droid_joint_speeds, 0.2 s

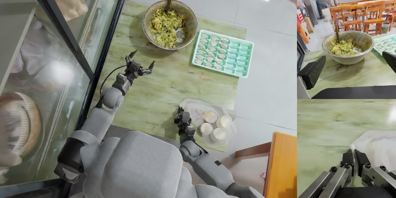R joints -48 45 -44 99 53 5 32, 413 -57 18, 74 36 -58, 38 -92 -9, 9. L joints 77 -77 -29 -114 -11 21 4, 539 208 238, 95 -14 -28, -15 -99 -1, 100. Camera 45 3 1438, 24 8 -97, 39 -92 2

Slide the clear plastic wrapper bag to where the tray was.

[0.05, 0.33, 0.11, -0.16, 0.08, -0.06, 0.35, 1.00, 0.00, 0.00, 0.00, 0.00, 0.00, 0.00, 0.00, 0.00]
